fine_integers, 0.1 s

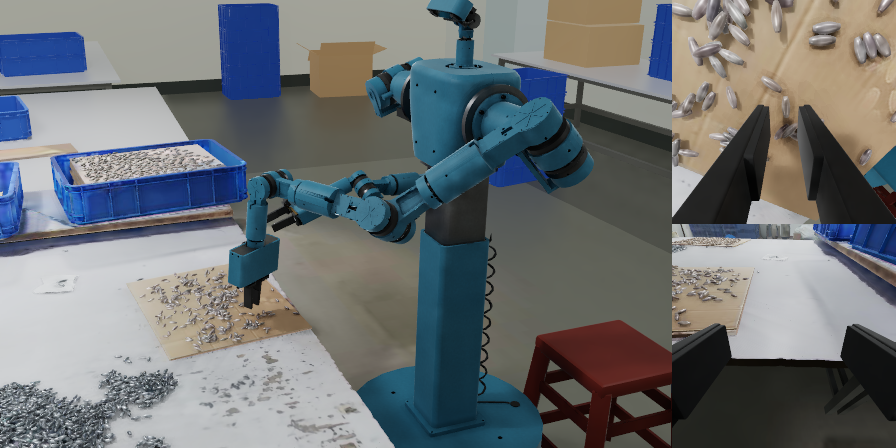R 384 -421 77, 93 0 -36, 1 -100 2, 72. L 558 9 40, 7 -9 -99, -81 -59 -1, 18. Camera 942 1677 861, -32 -88 -34, -94 34 0
38445,-42104,7746,25840,336,17696,7200,55808,946,3970,27542,-14044,1601,1779

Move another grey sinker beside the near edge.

38459,-42118,7770,25826,345,17697,7200,55818,889,2844,27776,-13537,1492,1625
